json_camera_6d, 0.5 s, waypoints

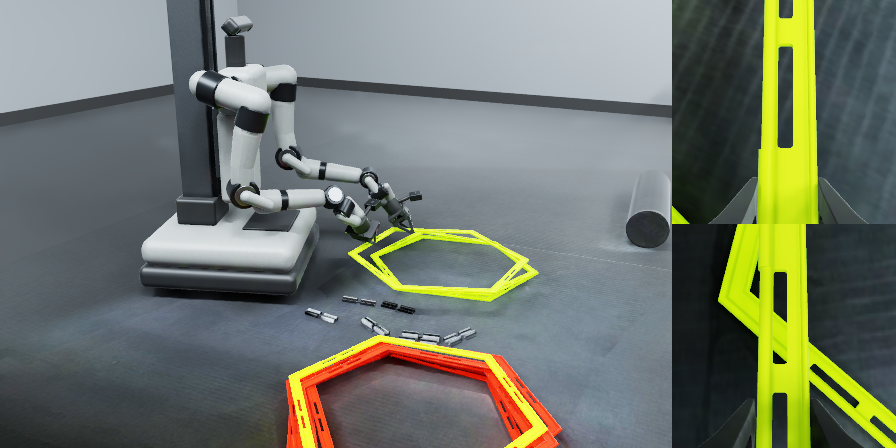R 116 56 2162, 35 53 77, 83 20 -52, 23. L 265 19 2284, 62 74 24, -6 35 -93, 23. Base. Camera 897, 0 -94 -34
{"right": {"position": [0.116, 0.056, 2.162], "rotation": [0.425, -0.825, 0.373, 0.833, 0.195, -0.517], "gripper": 0.023}, "left": {"position": [0.265, 0.019, 2.284], "rotation": [0.778, -0.568, -0.267, -0.064, 0.352, -0.934], "gripper": 0.023}, "base": [0.000, 0.000, 0.000]}

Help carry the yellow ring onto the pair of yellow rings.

{"right": {"position": [0.138, 0.060, 2.202], "rotation": [0.281, -0.849, 0.448, 0.929, 0.124, -0.348], "gripper": 0.000}, "left": {"position": [0.258, 0.015, 2.351], "rotation": [0.771, -0.627, -0.108, 0.145, 0.338, -0.930], "gripper": 0.000}, "base": [0.000, 0.000, 0.001]}
